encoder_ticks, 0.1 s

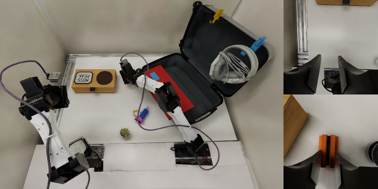R joints 40 147 120 -16 11 7, 511 89 29, 68 33 -65, 46 -89 3, 26. L joints 30 55 77 -73 18 22, 191 370 278, 67 3 -74, 4 -100 -1, 35. Camera -180 5 950, 52 -2 -86, -2 -100 2
2501,3717,3418,1870,2168,2129,26,2394,2674,2919,1217,2252,2295,35

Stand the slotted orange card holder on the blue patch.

2500,3679,3452,1816,2161,2123,0,2394,2674,2919,1217,2252,2295,36
